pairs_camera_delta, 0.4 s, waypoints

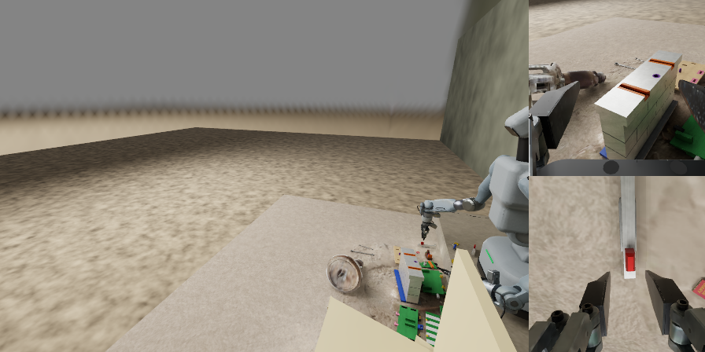R 1347 528 2257, 0 96 29, -21 28 -94, 31. L 983 498 1436, -29 -11 95, 96 -3 29, 81. Camera 1219, 0 -96 -28

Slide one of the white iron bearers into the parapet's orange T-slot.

R: position x=-1 y=+47 z=+9 rotation rx=-0.5 ry=+0.1 rz=+0.3 grip=-3 | L: position x=+0 y=+0 z=+0 rotation rx=+0.0 ry=+0.0 rz=-0.1 grip=-1
